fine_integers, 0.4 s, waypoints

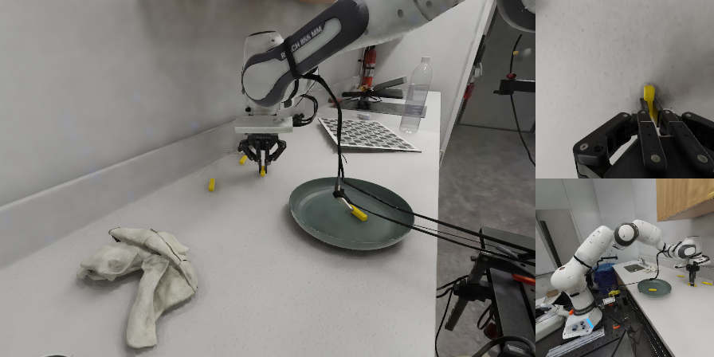R 761 -108 14, 4 -7 -100, 88 47 0, 12. Camera 399 485 335, 45 -77 -45, -86 -51 0
76060,-10787,1351,15829,26305,-610,1155

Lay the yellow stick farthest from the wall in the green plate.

73919,-9771,6378,15496,26484,-629,11
